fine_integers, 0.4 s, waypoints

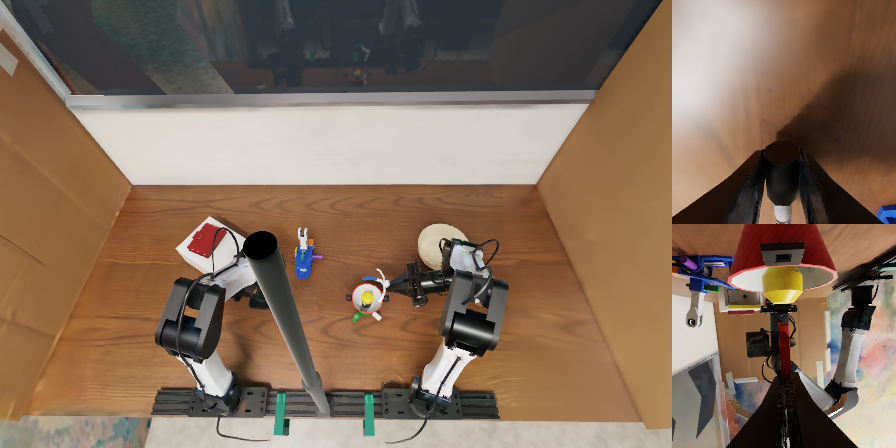R 261 -170 179, 0 95 -32, -100 0 -1, 6. L 276 178 28, -2 -1 -100, 100 -5 -2, 20. Camera -91 -44 1017, 55 2 -83, 1 -100 -1
26082,-16990,17880,-14518,14430,10301,574,27625,17810,2848,-22747,-21604,353,1997

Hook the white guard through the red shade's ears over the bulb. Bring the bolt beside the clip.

26083,-17007,17917,-14477,14446,10335,0,27823,18011,3448,-22538,-21805,88,0
